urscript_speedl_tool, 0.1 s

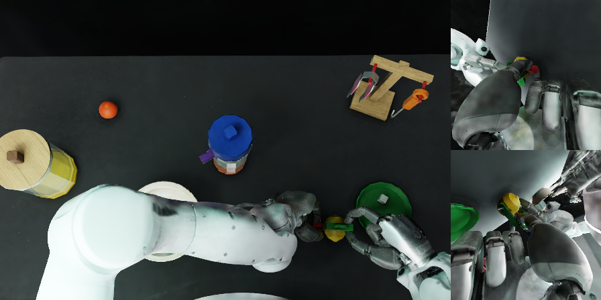R 261 889 50, -78 60 16, -19 2 -98, 10, tips -46 -83 194, -46 -103 195, -26 -72 102, -8 -80 92, 10 -87 83. L 208 930 53, 51 77 -39, -4 47 88, 10, tips -40 88 188, -42 108 190, -23 77 100, -6 82 91, 13 89 80. Camera 951, 0 97 24, 100 0 0

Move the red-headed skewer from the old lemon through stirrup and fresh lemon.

speedl(in_tool([0.000, 0.000, 0.000, 0.00, 0.00, 0.00]), a=5) # right
rq_move(255) # right
set_thumb([0.000, 0.000, 0.000]) # right
set_index([0.000, 0.000, 0.000]) # right
set_middle([0.000, 0.000, 0.000]) # right
set_ring([0.000, 0.000, 0.000]) # right
set_little([0.000, 0.000, 0.000]) # right
speedl(in_tool([-0.012, -0.002, 0.011, 0.00, 0.00, 0.00]), a=5) # left
rq_move(255) # left
set_thumb([0.000, 0.000, 0.000]) # left
set_index([0.000, 0.000, 0.000]) # left
set_middle([0.000, 0.000, 0.000]) # left
set_ring([0.000, 0.000, 0.000]) # left
set_little([0.000, 0.000, 0.000]) # left
